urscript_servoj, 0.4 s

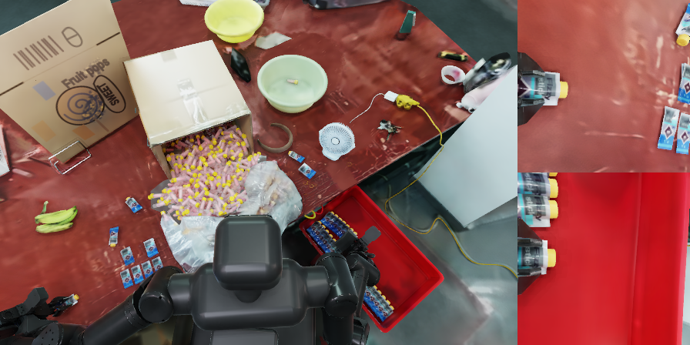R joints 29 -6 -28 -104 -50 41 -38, 250 -496 -159, 33 -44 -83, -80 -60 0, 19. L joints 52 57 43 -30 22 -51 -88, 38 693 19, 36 -40 -85, -78 -63 -4, 20. Camera -114 -24 1282, 47 -1 -88, -4 -100 -1
servoj([0.5141, -0.1122, -0.4923, -1.8225, -0.8699, 0.7105, -0.6615]) # right
rq_move(208) # right
servoj([0.9133, 1.0007, 0.7541, -0.5318, 0.3827, -0.8876, -1.5395]) # left
rq_move(205) # left

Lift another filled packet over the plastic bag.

servoj([0.5490, -0.1942, -0.4243, -1.7944, -0.9734, 0.6228, -0.7092]) # right
rq_move(178) # right
servoj([0.9448, 1.0125, 0.7144, -0.5374, 0.4360, -0.8933, -1.5127]) # left
rq_move(236) # left
